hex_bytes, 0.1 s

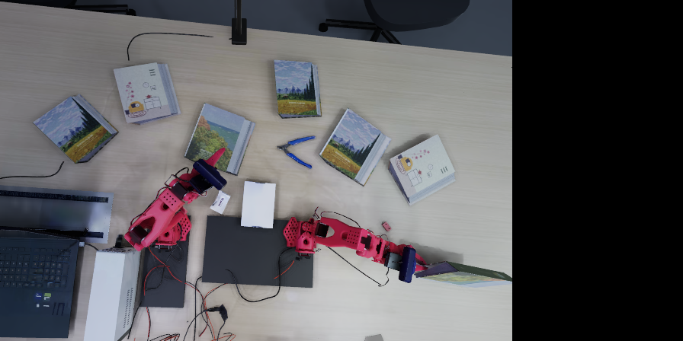R 519 878 -106, 93 24 -29, -21 -32 -93, 3. L -66 832 157, 43 75 50, -42 66 -62, 69. Camera 945, 5 98 17, 100 -5 0

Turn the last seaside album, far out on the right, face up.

7DC7C480D8018155F4FFF80080080080080080066C
